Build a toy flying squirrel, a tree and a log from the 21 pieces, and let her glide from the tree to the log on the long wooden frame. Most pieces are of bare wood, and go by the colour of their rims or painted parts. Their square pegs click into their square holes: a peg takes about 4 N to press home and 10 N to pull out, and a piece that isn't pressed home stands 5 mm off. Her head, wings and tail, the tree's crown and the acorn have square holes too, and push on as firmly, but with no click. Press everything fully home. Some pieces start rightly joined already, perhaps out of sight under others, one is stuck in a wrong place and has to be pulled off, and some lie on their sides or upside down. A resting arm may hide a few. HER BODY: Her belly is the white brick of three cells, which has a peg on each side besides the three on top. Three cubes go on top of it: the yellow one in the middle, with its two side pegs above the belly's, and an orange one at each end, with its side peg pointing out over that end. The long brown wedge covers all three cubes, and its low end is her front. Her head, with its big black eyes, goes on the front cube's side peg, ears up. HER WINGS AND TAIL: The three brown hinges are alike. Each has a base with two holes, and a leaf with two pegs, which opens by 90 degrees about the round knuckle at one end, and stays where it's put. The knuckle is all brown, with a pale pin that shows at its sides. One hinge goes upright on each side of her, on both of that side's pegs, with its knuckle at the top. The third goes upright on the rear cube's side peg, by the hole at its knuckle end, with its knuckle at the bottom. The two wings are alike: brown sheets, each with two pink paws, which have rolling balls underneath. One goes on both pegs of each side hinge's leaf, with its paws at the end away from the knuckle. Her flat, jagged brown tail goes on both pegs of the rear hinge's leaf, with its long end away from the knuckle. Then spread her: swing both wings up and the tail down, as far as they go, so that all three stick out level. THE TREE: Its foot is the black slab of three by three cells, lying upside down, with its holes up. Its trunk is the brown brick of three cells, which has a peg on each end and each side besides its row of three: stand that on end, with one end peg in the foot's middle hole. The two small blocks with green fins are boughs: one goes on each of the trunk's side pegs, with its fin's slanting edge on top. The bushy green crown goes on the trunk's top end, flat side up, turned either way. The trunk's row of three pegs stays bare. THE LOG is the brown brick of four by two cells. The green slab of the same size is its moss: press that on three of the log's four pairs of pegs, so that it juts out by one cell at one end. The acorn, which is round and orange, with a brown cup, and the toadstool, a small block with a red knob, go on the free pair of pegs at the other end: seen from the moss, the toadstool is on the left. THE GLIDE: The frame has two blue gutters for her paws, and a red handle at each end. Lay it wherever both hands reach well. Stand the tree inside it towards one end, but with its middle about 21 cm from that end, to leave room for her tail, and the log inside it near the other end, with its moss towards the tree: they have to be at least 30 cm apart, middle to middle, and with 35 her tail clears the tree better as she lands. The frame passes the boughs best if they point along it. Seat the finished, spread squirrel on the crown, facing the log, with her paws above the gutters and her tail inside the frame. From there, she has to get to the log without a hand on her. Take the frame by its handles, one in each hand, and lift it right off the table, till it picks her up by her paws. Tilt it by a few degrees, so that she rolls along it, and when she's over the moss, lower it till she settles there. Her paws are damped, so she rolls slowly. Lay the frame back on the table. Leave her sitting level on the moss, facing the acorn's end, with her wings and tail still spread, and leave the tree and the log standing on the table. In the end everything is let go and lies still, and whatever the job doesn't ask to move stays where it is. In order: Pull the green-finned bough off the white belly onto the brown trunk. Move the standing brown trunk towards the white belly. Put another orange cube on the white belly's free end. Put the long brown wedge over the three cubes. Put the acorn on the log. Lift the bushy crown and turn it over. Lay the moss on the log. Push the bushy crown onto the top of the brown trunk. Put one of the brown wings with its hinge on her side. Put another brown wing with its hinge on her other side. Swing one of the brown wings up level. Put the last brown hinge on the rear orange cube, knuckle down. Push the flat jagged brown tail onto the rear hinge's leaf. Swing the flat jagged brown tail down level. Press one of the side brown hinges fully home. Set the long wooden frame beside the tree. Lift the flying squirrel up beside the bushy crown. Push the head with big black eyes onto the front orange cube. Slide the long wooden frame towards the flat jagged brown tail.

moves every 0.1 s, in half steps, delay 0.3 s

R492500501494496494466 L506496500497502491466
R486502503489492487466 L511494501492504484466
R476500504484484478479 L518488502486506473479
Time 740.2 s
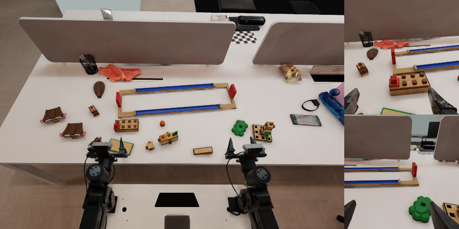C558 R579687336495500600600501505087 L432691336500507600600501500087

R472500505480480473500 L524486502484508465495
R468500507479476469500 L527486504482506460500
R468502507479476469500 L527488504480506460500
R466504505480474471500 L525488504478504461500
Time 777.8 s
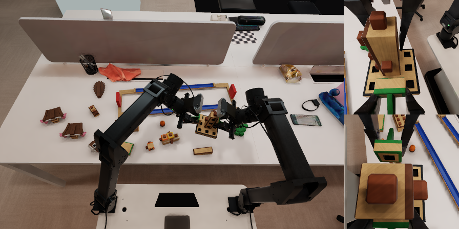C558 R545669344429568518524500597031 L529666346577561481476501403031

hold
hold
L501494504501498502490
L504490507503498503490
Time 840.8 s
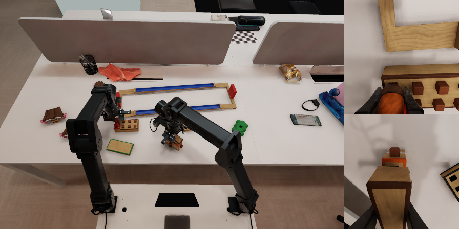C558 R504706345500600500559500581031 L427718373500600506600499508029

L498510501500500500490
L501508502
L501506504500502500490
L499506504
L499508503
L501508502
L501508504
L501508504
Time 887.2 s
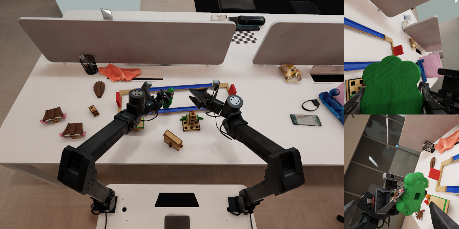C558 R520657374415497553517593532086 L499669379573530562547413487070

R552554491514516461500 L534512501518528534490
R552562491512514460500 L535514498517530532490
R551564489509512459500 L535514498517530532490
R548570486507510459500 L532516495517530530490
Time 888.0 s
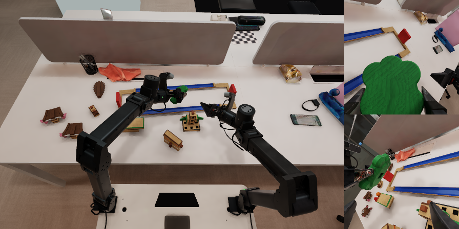C558 R540672370432520570562567541086 L512670383576546546565443451070

R529558486499502473500 L520514491510522516490
R530560483499500473500 L519516487508524516490
R533566478498500469500 L521516487510526518490
R528566478497500472500 L518514485510524516490
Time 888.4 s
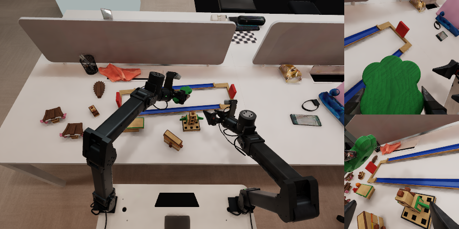C558 R547683367440531573576551541086 L516672384576552540563456437070

R528566478495498474500 L519518483510524516490
R529572473495496472500 L520518485510526516490
R526572472493496473500 L518518485509526514490
R524568473493496475500 L521522480510532516490
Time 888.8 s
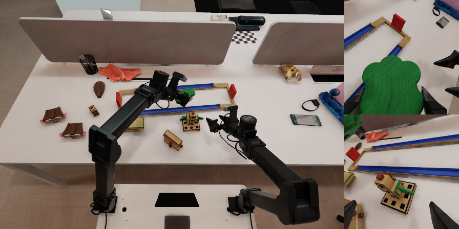C558 R553693364446540574583537541086 L519674383575556534558467426070

R523566473492496477500 L524524479513536519490
R512544481493496486500 L525528474513540519490
R505524490494498496500 L524532471513540519490
R500512494 L521534469513540519490
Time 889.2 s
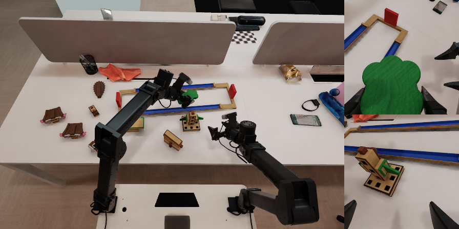C558 R558704359452550572587523543086 L523677383575561526547480414070

R500512494 L521534469514542516490
R499510496 L519538468511540513490
R499510496 L513536470508534510490
R499506496 L510532473505528509490
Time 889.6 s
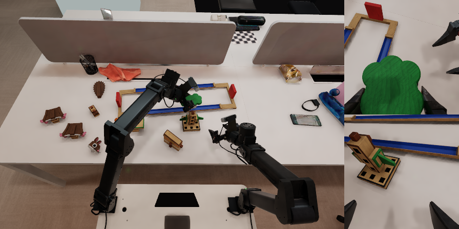C558 R558706358453552571588521543086 L528682380572567516527494404070

R499504496 L509520478502520506490
R499504496 L506516479499514503490
L504516482496510501490
L503518484496508501490
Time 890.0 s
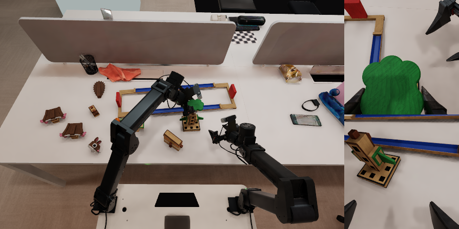C558 R558707358452553570588522543086 L530688378570570509513501401070

L503518484496508499490
L503518484496508499490
L504516486496508499490
L504508486496506499490
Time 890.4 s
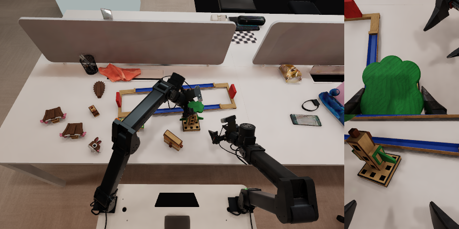C558 R558707358452553570587522543086 L530691377570571507508502400070

L504506486496504499490
L502502487
L502502487496504499490
L502500487
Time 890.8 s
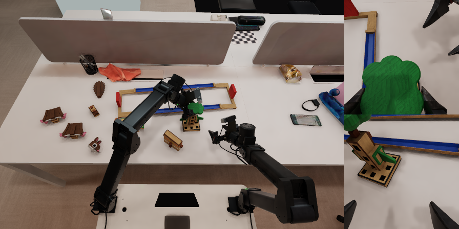C558 R558707358452553570587522543086 L531693377570572506506502400070

L502500487
L500500487
L499500492
L498498494
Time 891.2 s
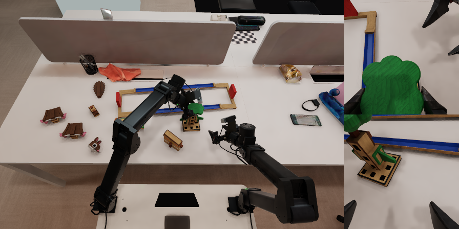C558 R558707358452553570587522543086 L531693377570571505506502400070

L499496498
hold
hold
hold
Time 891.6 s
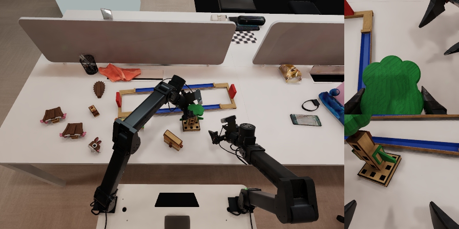C558 R558707358452553570587522543086 L531694376570572503505500400070

hold
L503502501
L504506501
L503508501
L503510501
L503510501
L503508501
L503506501
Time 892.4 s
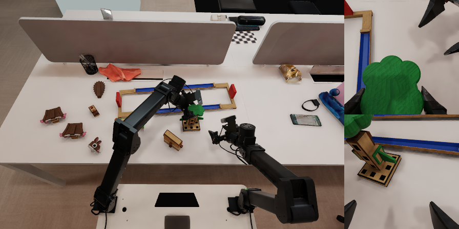C558 R558707358452553570587522543086 L531694375570572503505500400070

L503504501
L501502502
L498502501
L499502504
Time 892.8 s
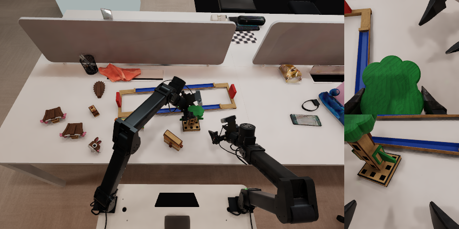C558 R558708358452553570587522543086 L531696375570572503505500400070

L500502506
L504504505
L505508502
L503514497
